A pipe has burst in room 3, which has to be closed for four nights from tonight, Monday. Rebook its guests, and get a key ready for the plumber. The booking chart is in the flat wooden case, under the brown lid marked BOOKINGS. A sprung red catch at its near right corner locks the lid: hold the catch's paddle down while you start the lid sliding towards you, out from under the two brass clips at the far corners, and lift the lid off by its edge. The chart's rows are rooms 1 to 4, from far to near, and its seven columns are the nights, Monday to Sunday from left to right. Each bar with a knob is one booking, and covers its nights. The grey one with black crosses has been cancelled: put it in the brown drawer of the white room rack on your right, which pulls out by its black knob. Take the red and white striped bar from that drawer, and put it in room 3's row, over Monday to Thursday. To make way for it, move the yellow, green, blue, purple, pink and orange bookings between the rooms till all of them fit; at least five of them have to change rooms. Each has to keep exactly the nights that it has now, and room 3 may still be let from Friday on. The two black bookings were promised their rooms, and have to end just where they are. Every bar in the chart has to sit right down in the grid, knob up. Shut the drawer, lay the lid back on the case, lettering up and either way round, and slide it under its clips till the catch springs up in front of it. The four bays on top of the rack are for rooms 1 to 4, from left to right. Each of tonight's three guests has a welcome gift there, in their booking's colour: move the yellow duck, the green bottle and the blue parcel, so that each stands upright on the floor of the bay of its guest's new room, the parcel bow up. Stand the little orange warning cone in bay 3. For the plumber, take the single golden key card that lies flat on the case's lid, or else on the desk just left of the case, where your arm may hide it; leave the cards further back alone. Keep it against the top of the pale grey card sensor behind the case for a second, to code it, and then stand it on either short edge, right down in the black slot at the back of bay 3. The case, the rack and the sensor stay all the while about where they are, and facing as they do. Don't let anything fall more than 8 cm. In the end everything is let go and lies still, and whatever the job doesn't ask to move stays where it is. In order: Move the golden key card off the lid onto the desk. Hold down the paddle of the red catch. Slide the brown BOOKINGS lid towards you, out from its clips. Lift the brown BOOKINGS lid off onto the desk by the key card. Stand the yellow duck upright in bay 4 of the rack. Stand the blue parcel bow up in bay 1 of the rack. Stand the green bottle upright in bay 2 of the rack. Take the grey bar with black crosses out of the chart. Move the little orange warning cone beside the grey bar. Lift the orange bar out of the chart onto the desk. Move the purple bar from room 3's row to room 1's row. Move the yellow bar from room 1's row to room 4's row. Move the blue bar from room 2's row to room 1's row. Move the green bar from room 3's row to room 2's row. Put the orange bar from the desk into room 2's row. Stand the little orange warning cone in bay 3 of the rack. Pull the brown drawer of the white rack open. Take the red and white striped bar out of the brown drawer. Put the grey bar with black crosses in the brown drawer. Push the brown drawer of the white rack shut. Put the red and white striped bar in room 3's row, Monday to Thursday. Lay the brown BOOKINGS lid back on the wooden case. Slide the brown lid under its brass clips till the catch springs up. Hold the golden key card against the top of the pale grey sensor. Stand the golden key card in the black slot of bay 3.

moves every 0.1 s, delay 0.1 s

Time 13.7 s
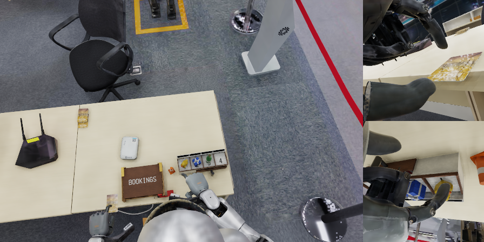C563 R500804325487599500434491575060e573769256 L413816298494586551510551415044e422760209

R460502493503488490500e481493529
R471501496504491491500e484493523
R480500499504493493500e488494517
R489500501503496496500e493496510
R496499502e497498504
